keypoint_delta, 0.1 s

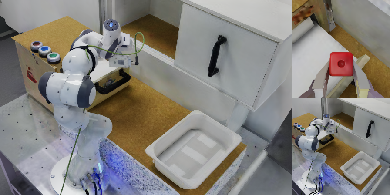R -125 1003 1516, 0 82 57, 100 -1 2, 35. Camera 1247, 3 66 75, 100 -5 0

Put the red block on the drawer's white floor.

R483509498517499497446501500
